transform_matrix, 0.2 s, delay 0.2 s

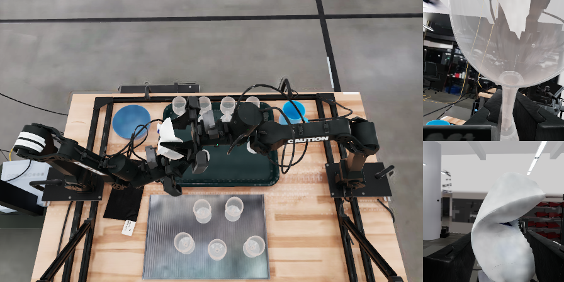R -12 118 455, -14 96 26, 99 13 3, 40. L -3 62 312, 23 -91 35, -97 -18 17, 8. Camera -302 4 1047, 42 1 -91, -1 -100 -1
right matrix: 0.002 0.990 -0.138 -0.012 -0.262 0.134 0.956 0.118 0.965 0.035 0.259 0.455; gripper: 0.040
left matrix: 0.092 -0.968 0.234 -0.003 0.380 -0.183 -0.907 0.062 0.920 0.173 0.351 0.312; gripper: 0.008

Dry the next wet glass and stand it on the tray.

right matrix: 0.002 0.990 -0.138 -0.012 -0.261 0.134 0.956 0.118 0.965 0.034 0.258 0.455; gripper: 0.035
left matrix: -0.022 -0.997 -0.077 -0.004 0.372 0.063 -0.926 0.062 0.928 -0.049 0.370 0.312; gripper: 0.000
